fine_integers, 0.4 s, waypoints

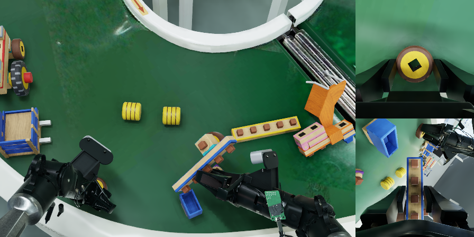R 321 32 122, 30 91 -30, -45 41 80, 31. L 276 262 18, 24 -11 -97, -43 -90 0, 51. Camera 10 22 1019, 42 9 -90, 20 -98 0
32109,3203,12173,-2863,21643,14413,3111,27636,26164,1810,29858,-6782,3961,5098

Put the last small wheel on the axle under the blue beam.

32119,3218,12167,-2993,21616,14391,0,27832,26204,4410,29911,-6711,3814,1020
